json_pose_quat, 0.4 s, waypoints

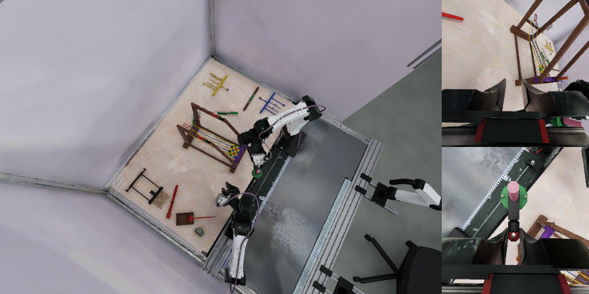R 102 -22 160, -45 54 -71, 78 63 -1, 25. L 166 190 146, 92 -25 -31, -4 -83 56, 36. Camera 128 300 1298, 15 -24 -96, -84 -54 1
{"right": {"position": [0.102, -0.022, 0.160], "rotation": [0.348, -0.400, -0.833, -0.160], "gripper": 0.025}, "left": {"position": [0.166, 0.190, 0.146], "rotation": [0.256, 0.796, 0.145, 0.529], "gripper": 0.036}}

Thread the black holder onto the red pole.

{"right": {"rotation": [0.347, -0.400, -0.833, -0.159], "gripper": 0.000}, "left": {"position": [0.176, 0.193, 0.146], "rotation": [0.274, 0.809, 0.190, 0.484]}}
